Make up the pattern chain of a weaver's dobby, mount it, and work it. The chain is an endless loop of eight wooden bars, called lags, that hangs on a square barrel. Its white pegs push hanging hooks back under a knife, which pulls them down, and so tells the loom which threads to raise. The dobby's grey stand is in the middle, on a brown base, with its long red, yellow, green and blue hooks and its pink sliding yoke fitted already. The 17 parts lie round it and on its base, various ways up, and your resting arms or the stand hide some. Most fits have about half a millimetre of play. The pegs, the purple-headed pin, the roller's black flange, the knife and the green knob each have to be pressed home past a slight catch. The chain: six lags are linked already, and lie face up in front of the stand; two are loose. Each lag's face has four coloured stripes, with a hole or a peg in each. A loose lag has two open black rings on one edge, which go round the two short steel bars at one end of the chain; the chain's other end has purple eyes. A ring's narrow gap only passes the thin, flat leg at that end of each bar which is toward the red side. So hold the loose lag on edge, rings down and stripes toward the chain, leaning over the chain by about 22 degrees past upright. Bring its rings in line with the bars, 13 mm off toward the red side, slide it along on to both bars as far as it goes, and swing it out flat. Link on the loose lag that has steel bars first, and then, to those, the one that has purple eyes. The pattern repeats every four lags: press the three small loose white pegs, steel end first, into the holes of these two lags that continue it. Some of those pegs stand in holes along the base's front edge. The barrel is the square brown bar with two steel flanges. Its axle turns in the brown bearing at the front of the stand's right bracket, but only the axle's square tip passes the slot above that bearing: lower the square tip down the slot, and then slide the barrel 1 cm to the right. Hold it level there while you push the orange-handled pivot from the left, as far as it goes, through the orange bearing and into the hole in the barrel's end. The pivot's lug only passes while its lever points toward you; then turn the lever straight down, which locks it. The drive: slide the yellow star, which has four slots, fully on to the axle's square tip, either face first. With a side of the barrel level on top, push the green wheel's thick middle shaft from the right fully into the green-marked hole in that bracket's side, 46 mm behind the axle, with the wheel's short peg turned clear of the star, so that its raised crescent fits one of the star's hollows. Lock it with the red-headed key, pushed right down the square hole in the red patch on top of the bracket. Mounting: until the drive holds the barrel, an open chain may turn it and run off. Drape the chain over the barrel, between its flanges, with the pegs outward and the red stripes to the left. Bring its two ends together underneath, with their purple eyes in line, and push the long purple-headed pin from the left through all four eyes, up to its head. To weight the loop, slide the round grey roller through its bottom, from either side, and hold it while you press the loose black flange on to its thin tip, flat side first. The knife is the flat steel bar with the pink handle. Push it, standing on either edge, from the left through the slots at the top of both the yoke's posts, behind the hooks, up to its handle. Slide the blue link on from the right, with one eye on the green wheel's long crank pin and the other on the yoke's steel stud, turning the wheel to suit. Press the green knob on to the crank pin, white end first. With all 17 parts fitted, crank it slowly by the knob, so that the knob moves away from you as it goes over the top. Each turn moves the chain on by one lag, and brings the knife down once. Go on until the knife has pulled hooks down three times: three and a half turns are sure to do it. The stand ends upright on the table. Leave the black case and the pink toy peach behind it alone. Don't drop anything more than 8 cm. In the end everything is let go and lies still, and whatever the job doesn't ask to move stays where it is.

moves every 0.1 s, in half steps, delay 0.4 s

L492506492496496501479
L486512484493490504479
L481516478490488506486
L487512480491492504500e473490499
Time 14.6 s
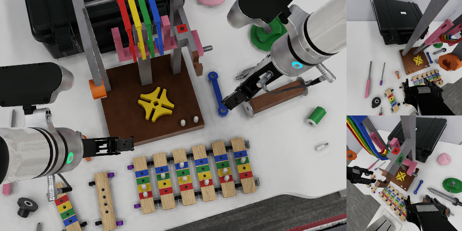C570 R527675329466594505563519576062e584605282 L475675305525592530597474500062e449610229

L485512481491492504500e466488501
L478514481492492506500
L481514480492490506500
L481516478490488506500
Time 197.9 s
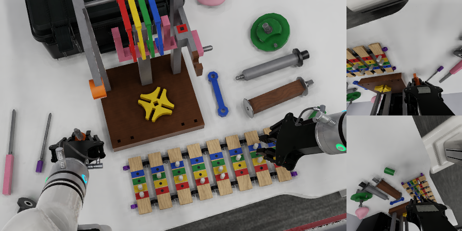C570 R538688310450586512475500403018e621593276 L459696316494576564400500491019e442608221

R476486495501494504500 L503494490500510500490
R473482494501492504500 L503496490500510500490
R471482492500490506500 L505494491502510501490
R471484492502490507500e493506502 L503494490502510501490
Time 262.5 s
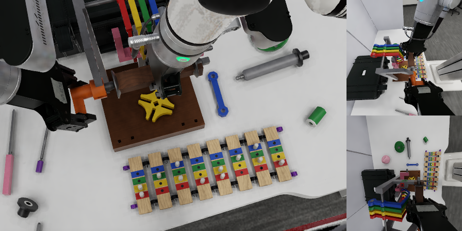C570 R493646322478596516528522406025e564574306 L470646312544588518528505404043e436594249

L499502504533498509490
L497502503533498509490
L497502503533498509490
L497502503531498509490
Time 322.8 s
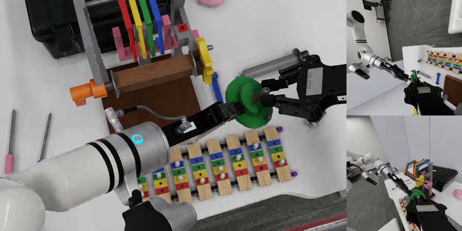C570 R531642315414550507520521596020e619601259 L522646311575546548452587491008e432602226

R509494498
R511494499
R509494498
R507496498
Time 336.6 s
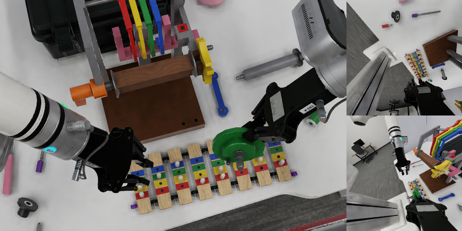C570 R527655305439575473501535594008e610594286 L490662291555583489520500598022e426582252

R514494525497514487493 L476514491509518507500
R515492527500514485493 L472516490509520507500
R513492520499512487493 L477512492505514504500
R509492521501512490493 L477514493505514505500
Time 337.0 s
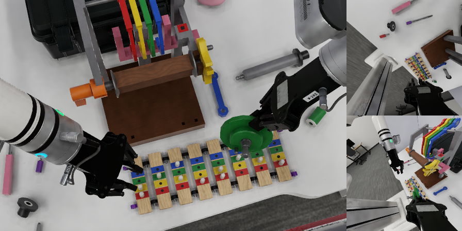C570 R529654309444580477514537592008e610592289 L486665290550586488532495595022e425582251

R508492525501516488493 L472516490506518508500
R507490527500518485493 L472516490506520508500
R504490522501512490493 L477512492505516505500
R500490523503512490493 L477512493505516505500
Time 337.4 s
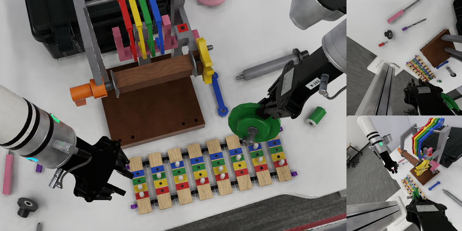C570 R532653312450584480526537589008e610589292 L482667289546588487543490590022e425581251

R495490524501516488493 L473516492507518506500
R490488526501516488493 L471516492507520506500
R492490521502512492493 L477512492505516505500
R494490521503514490493 L477512493505514505500
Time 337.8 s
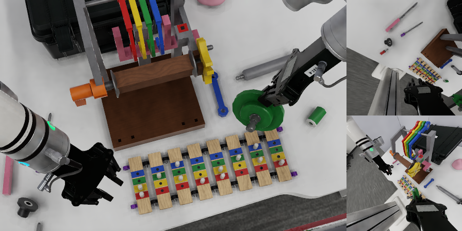C570 R533651317455588485539535585008e608587294 L478670287541590486555488583022e425581251

R493490523501516488493 L473514492507518506500
R489486526503516488493 L471516492507520506500
R492490521502514492493 L479514494505516505500
R492490521502514492493 L479514494505516505500
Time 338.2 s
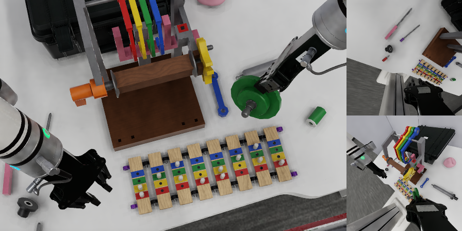C570 R531649321460591490551532580008e605585298 L473673286535592485565487575022e424581251

R493488525501516490493 L475514493505518505500
R490486526503516488493 L474516490505520505500
R492490521503514490493 L477512493505516505500
R490490520502514492493 L477512493503516505500
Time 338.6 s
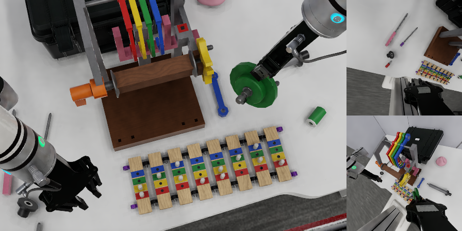C570 R530647325465594495562527574008e601582301 L468675284530594485575487565022e424581250

R491488524503518490493 L475514493503520505500e503508497
R490486526505518491493 L471516492502520507500e505510497
R492490521504514493493 L482514491501516504500
R492490521504514493493 L480514490501516504500
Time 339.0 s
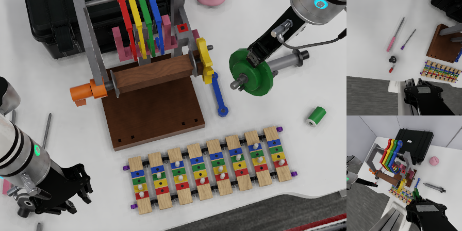C570 R529645329472596499572522566008e596580305 L464678283525596484583487554022e424581250

R492488523505518491493 L476516489501520504500
R489486526507520491493 L474516490502522507500
R492490521504514493493 L481512495501516504500
R492490521504514493493 L483512493501516504500
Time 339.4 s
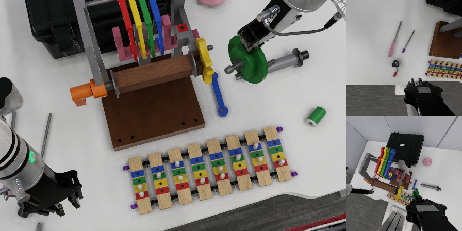C570 R527643333477597503581517557008e590577307 L459680282519597483590489542022e424582250

R493490523504516493493 L479514494501518504500
R490488522504516493493 L479514494501520504500
R492488521504516493493 L481512495503516505500
R494492513504508495493 L488508497501510502500
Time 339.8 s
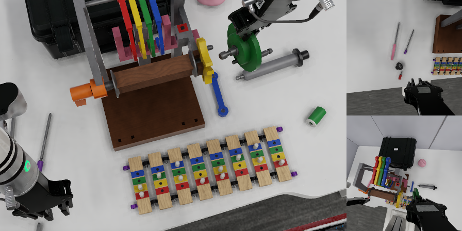C570 R526641337484598508588511547008e584574309 L455683280514597482595492530022e424582250

R493494509503506497493 L489506495501510502500
R493496509503508497493 L485508496501510504500
R491494510503506497493 L485508496501512502500
R493496510503506497493 L487508496501510502500
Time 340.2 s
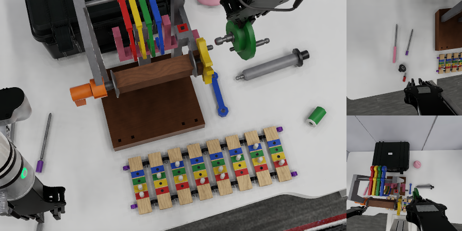C570 R524639341489599512593506537008e579571310 L451686279509598482598494518022e425582250

R493496509503506497493 L487508496499510502500
R494496507501506496493 L487506496499510502500
R494496507 L488506497501508502500
R496496507502504499493 L492506498501506502500
